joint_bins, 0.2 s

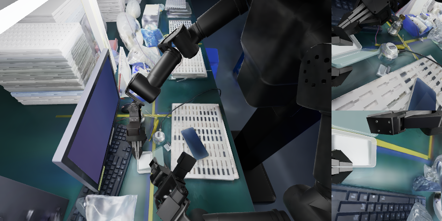R joints -55 -2 81 -52 -21 16 39, 455 162 32, 0 67 -74, 100 7 6, 2. L joints 0 40 -10 -79 -24 -46 -51, 364 208 55, 24 -75 -62, -76 24 -60, 37. Camera 334 431 681, -1 -62 -78, -100 3 -1

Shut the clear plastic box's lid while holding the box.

128 128 129 128 127 128 127 0 134 130 128 110 151 167 111 87
